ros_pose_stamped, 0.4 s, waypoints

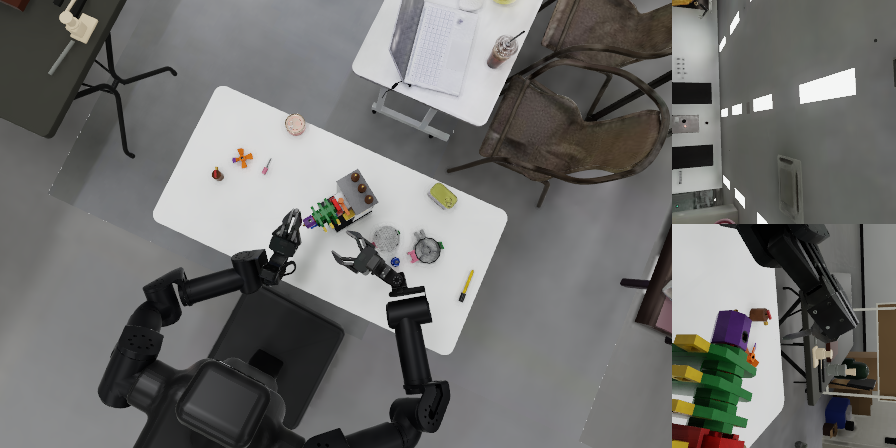R 479 -64 213, 16 94 -29, 99 -17 0, 68. L 486 93 289, 88 6 46, 8 -100 -3, 10. Camera 423 -72 1383, 9 4 -100, 45 -89 0
right_pose: {position: {x: 0.4792, y: -0.0635, z: 0.2134}, orientation: {x: -0.612, y: -0.518, z: -0.457, w: 0.385}}
right_gripper: {position: 0.0676}
left_pose: {position: {x: 0.4864, y: 0.0933, z: 0.2893}, orientation: {x: -0.518, y: -0.011, z: -0.855, w: 0.042}}
left_gripper: {position: 0.0102}

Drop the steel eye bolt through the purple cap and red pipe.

right_pose: {position: {x: 0.4790, y: -0.0633, z: 0.2134}, orientation: {x: -0.612, y: -0.518, z: -0.457, w: 0.385}}
right_gripper: {position: 0.0681}
left_pose: {position: {x: 0.4867, y: 0.0609, z: 0.2968}, orientation: {x: -0.475, y: 0.003, z: -0.880, w: -0.015}}
left_gripper: {position: 0.0000}
